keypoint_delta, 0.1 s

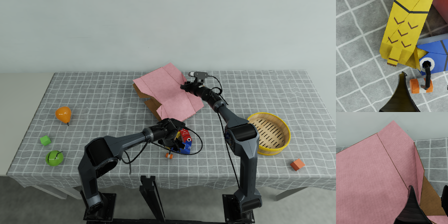R 92 792 727, -32 50 81, 93 32 17, 31. L -10 870 403, 3 99 11, 90 2 -44, 51. Camera 939, -2 82 57, 100 2 0

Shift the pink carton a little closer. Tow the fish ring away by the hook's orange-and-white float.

R500500500496498499504501501 L496491487501500492493500498
